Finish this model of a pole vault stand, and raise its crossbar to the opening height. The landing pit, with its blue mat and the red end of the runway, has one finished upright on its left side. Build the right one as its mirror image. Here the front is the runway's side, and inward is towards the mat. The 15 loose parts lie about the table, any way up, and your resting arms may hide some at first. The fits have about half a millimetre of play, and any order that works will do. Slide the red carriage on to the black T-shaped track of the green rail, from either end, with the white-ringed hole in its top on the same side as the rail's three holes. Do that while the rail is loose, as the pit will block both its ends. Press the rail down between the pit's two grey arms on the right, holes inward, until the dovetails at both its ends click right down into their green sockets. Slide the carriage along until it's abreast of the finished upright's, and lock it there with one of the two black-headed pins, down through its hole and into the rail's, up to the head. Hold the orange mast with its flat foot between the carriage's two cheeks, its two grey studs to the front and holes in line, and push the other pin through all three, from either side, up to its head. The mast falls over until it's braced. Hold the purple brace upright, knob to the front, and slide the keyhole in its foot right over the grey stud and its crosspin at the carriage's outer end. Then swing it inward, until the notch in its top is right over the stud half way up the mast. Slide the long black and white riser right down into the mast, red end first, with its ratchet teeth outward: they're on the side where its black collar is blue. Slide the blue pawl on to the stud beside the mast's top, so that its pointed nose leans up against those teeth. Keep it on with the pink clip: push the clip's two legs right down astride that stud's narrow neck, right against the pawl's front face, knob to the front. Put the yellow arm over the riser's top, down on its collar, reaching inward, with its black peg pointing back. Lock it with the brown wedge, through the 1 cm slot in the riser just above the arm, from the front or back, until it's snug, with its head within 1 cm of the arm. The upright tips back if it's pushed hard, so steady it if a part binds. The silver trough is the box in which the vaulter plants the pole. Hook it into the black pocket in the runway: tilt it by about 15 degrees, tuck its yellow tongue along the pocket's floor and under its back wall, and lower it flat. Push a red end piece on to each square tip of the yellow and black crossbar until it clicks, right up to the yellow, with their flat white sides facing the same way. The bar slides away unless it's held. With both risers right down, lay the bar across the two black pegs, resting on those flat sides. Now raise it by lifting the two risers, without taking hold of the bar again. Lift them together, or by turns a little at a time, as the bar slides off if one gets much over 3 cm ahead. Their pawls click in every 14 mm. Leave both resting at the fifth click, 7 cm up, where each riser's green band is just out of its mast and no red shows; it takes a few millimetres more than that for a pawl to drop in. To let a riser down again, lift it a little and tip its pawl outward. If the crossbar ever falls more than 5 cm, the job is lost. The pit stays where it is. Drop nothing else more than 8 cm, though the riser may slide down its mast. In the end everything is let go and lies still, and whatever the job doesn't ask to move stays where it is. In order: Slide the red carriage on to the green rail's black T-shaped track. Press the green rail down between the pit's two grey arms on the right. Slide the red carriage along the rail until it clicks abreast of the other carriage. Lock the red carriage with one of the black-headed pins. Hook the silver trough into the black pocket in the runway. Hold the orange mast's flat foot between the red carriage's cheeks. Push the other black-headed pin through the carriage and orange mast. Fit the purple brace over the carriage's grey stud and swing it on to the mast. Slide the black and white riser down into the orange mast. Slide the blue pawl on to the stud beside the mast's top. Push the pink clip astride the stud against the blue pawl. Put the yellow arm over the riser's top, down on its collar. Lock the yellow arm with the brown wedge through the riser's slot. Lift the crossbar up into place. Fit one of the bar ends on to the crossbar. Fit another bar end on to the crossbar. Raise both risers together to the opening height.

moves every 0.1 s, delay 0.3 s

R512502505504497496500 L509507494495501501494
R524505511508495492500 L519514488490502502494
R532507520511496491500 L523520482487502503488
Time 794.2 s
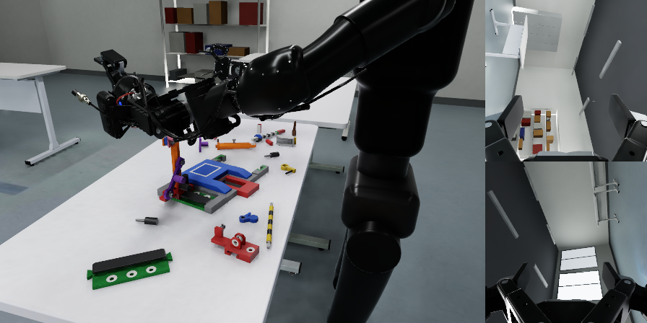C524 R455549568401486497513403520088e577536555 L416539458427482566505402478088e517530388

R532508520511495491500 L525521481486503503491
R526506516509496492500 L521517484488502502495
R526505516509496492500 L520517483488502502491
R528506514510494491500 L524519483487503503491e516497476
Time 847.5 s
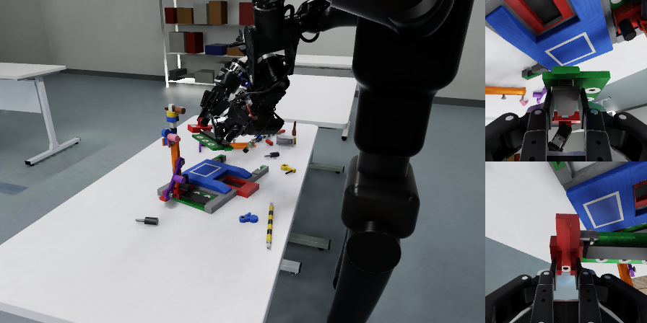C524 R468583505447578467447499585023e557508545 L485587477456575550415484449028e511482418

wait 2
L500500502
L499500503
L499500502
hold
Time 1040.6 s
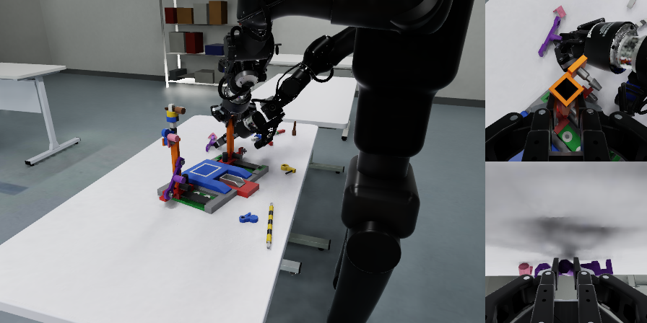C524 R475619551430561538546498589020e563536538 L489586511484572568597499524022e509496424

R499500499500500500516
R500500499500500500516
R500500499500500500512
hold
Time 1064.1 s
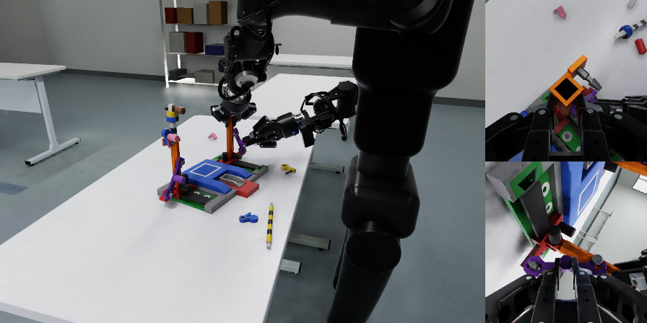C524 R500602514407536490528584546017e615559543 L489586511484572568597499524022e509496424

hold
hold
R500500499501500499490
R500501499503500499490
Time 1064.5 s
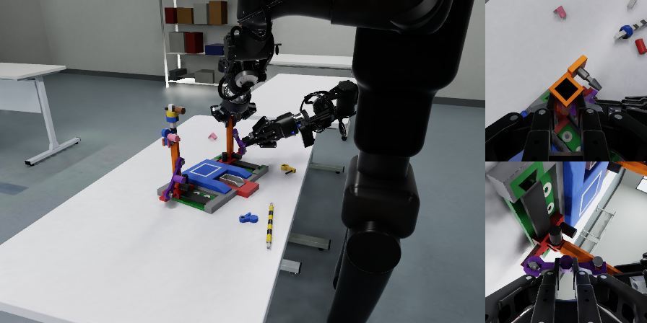C524 R500602514408537491529583547017e614559543 L489586511484572568597499524022e509496424

hold
hold
hold
hold
R499501499502500498490
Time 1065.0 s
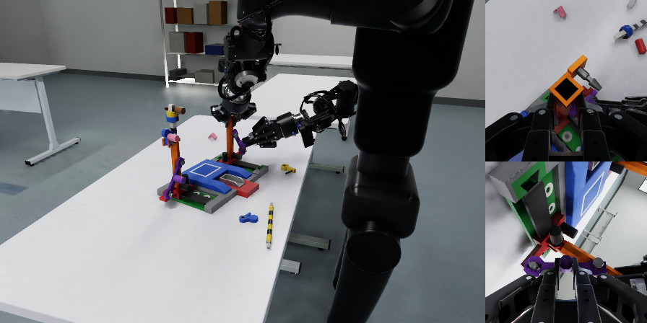C524 R500602513408538492530582549017e614559543 L489586511484572568597499524022e509496424

R499501499503500498490
hold
hold
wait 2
R500501500502500499490
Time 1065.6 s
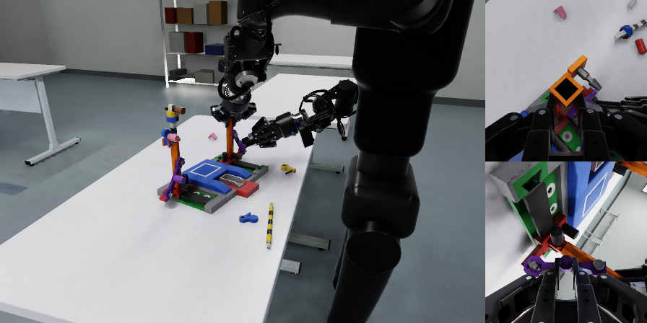C524 R499602513409540493531580551017e613559543 L489586511484572568597499524022e509496424

R500501499503500498490
hold
hold
hold
hold
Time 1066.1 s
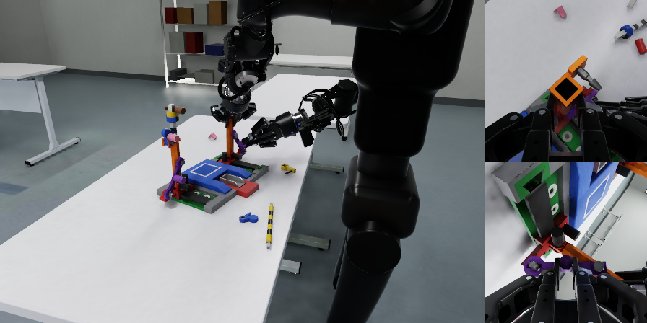C524 R499602513409541494532579552017e612559543 L489586511484572568597499524022e509496424

R500501500502500499490
R499501499503500498490
hold
hold
hold
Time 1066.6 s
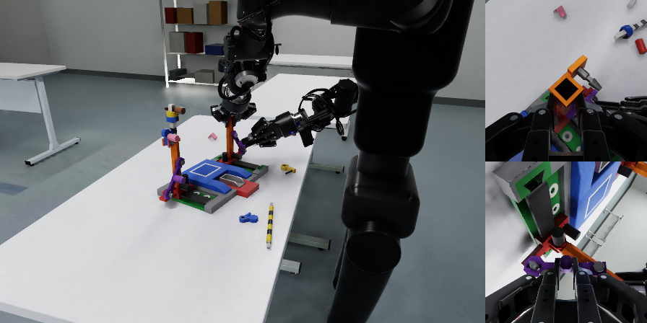C524 R499602513410543495533577554017e612559543 L489586511484572568597499524022e509496424

hold
R501500500
R501500501499500500490
hold
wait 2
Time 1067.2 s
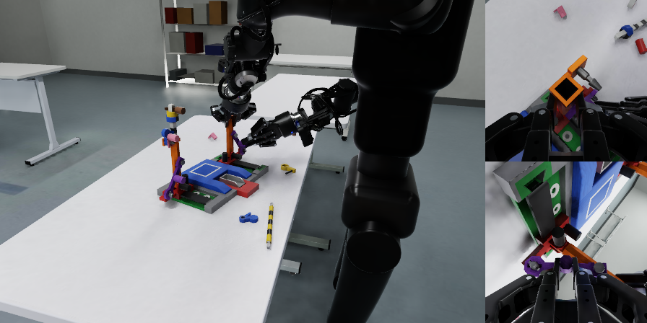C524 R499602513410543495534577554017e611559543 L489586511484572568597499524022e509496424

hold
R500500501500500500522
R500500501500500500522
R500500502500500500517
R500501502
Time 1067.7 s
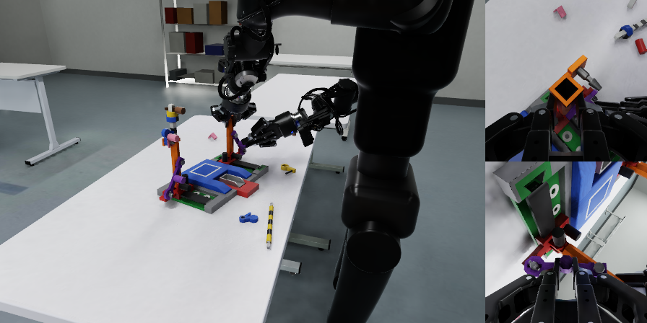C524 R499602513410543494533577554020e612559543 L489586511484572568597499524022e509496424

R500501502
hold
hold
hold
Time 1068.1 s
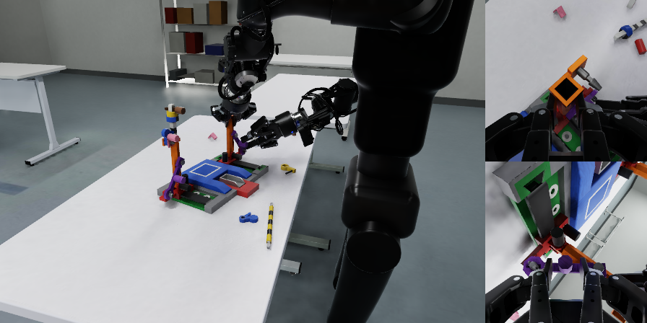C524 R499602513410543494533577554037e612559543 L489586511484572568597499524022e509496424

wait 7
L499500500500500500521
L499500500500500500521
L499500500500500500517
hold
hold
hold
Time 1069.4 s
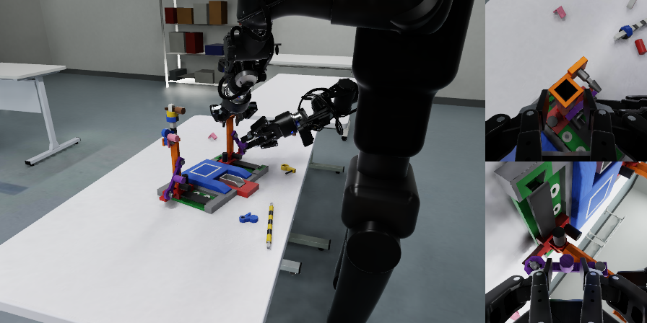C524 R499603513410543494533577554037e612559543 L489586512484572568597499524042e509496424

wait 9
R511494501 L502491491
R523489501 L505481483
R524492506503497499500 L499477475499498501500
R519498510505494497500 L496479470498497501500
R515498512506493496500 L496482471498497501500
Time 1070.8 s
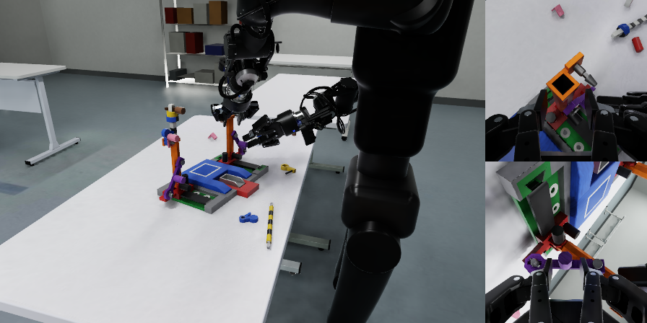C524 R503600513409542495533578554037e614558546 L491583508485572568597499523042e509492420

R510499513506493496500 L494484470498496501500
R505500514507492496500 L492485467497496500500
R503500515507491497500 L491485466496495500500
R501498510505495499500 L494489480498497501500
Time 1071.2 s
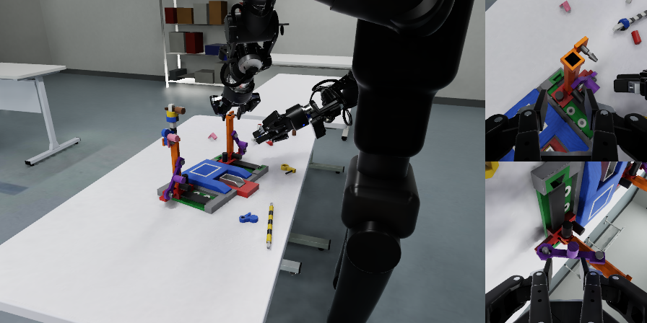C524 R510600517413548489531572562037e619553552 L490576496482574565596501527042e510483411

R502500511505495498500 L494491479498497501500
R503501511506492496500 L493490470496496501500
R502501516508492496500 L490487466496494501500
R500499511505495498500 L493490479498496501500e505494481
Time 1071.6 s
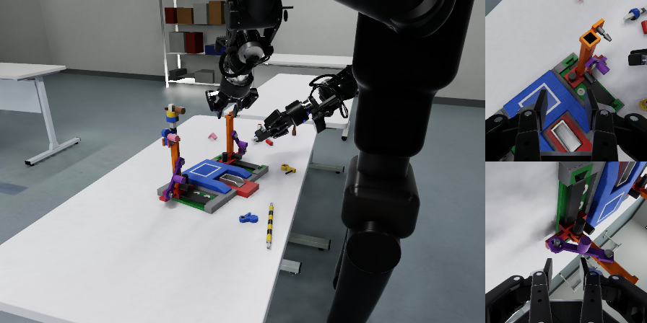C524 R511600521416552484527566570037e619548558 L488572485479577560595502531042e512477403

R501500510505494498495 L492492479497496501500e506495481
R503501512506492497495 L492491472496496501500
R503501516507492496500 L489488467496495501500
R501501510505495498500 L493491478498496501500
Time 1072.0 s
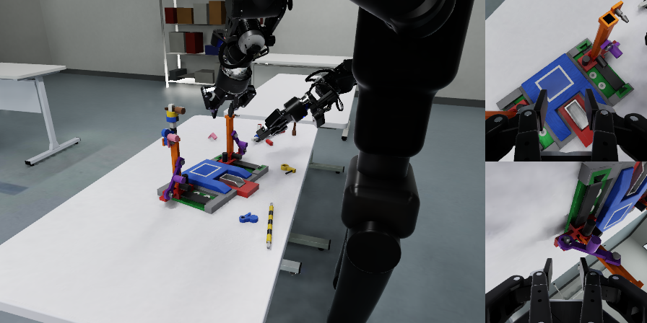C524 R512601525421558480523558578036e618543562 L485569474475580554593505536042e514473395

R501501510505494498500 L493492479498496501500
R504503510506492496500 L491492471496495501500
R502501516508492496500 L488489467495495501500
R501500509505494498500 L493492480497497501500
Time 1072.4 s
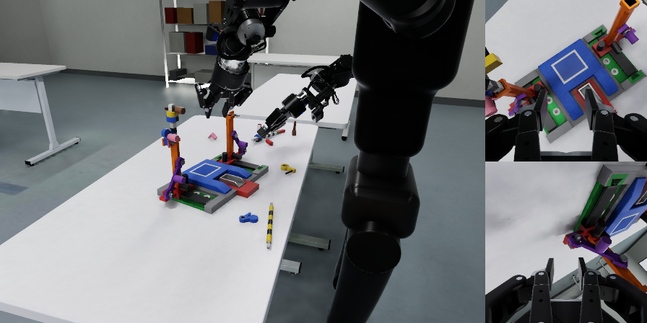C524 R514602529426563476517552584033e616538565 L482566463471583548591508541042e518470388

R500500510505495498500 L492493480498496501500
R503503511506492496500 L491493471496495501500
R502501515507491497500 L488491467495494501500
R501500511505495498500 L493493480497496501500
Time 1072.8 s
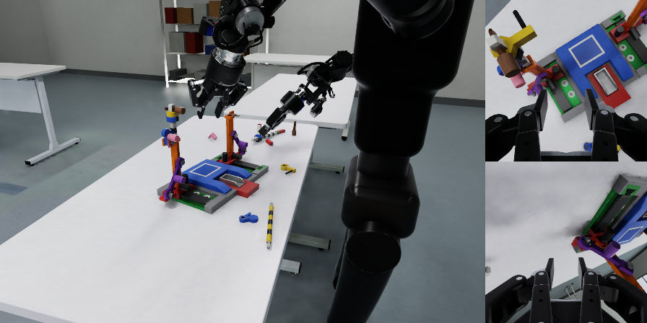C524 R515602534431568475511544589033e614534568 L478563452468585541588511546042e522468383

R501500510505495497500 L491494480497496501500
R503502511506492496500 L488494471495495501500
R502501515508491497500 L485493467495494501500
R501500510505495498500 L490494480497496501500
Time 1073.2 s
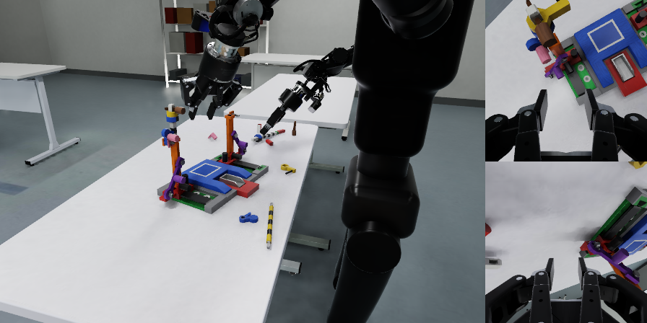C524 R516603538438574473504537593033e612531570 L475561441465588533585515550042e525466378

R500500510505495498500e490485506 L490496480497495501500
R503502511506492497500e487482506 L486496472495494501500e504504490
R499497517508491497500 L483495467494493502500e504504490
R498498511505495498500 L489497480497495502500
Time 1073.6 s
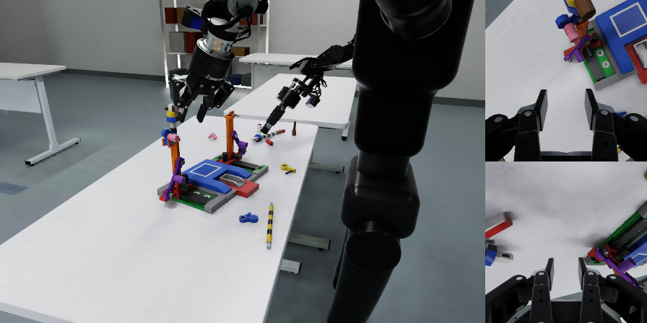C524 R518605542444579473495529595033e609527571 L470559430462589524581519555042e528466375

R499499510504495498500 L488498480496495501500
R503502512506492497500e488485503 L484499472494494501500
R502501515508491497500e486482503 L481499468493493502500
R497496511506494499500 L489500481496496501500
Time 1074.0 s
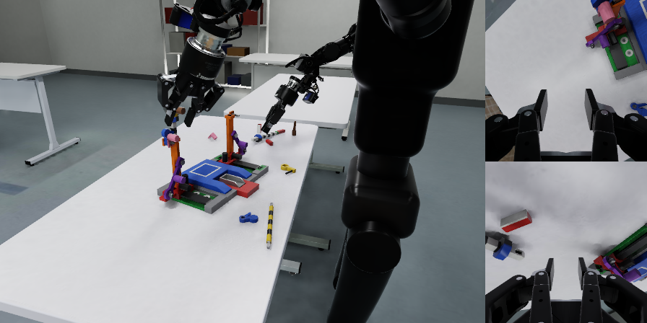C524 R518605547450583474487522597033e605522573 L465558419459590514576525560042e529467373

R498497510505495498500 L487501481495495501500
R503502512506492496500 L483503475494493501500
R501501513507491496500 L480503470492492501500
R499500507504495498500e487487500 L488503480495495501500
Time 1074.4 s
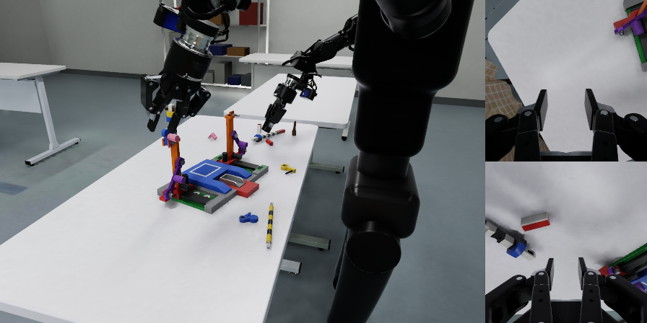C524 R520605552457587477478515596033e601518574 L459558409457590504571531563042e528467374

R499500507504494498500e486485500 L486504483495495501500
R499498513507492498500 L480507477493493501500e487502519
R498498514507491498500 L476508473491492501500e484504523
R500501507504494497500 L485505484494496501500
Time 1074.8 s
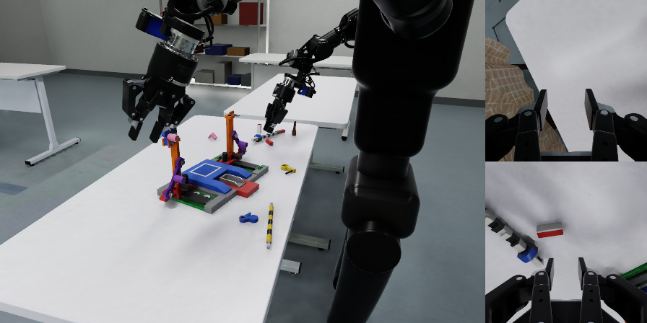C524 R522607556464591479469509595033e597514574 L453560399456590492564537567042e525468378

R499500507505495497500 L485508486495495501500
R502502509506492497500e485488497 L479512480493493501500
R502502512506491497500e484486496 L475514477491492501500
R496496509505494499500 L485509487495495501500
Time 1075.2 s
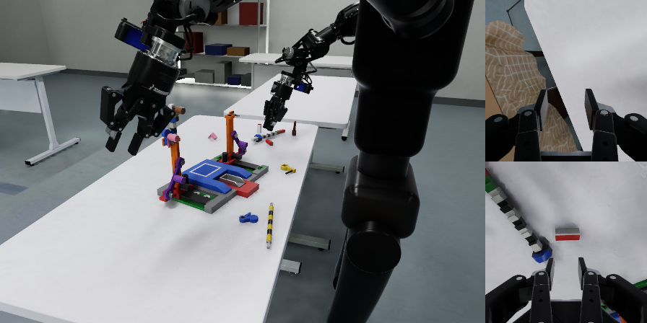C524 R522607561469594483460503592033e594511573 L445562390456588480557545569042e519470385

R497498508505493498500 L484512492495495501500
R502502511507491496500 L479515491494494501500e484525530
R500501511506492497500 L480516492493495500500e485528530
R499500505503494498500e487491495 L487509495495497501500
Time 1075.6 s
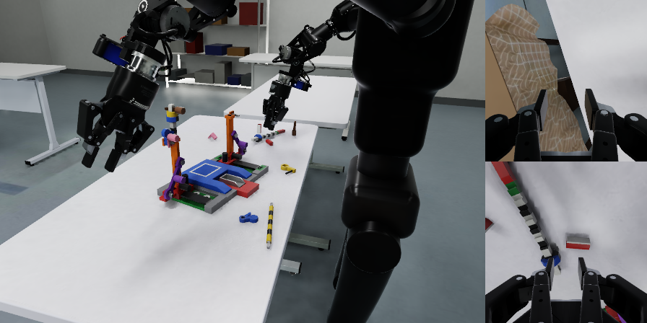C524 R524608565475596488451499587033e589507572 L436567383458584467550552569042e513478392

R501501509505493497500e485490494 L496505499
R498499512508491497500
R498500511507491497500
R500501505503494498500
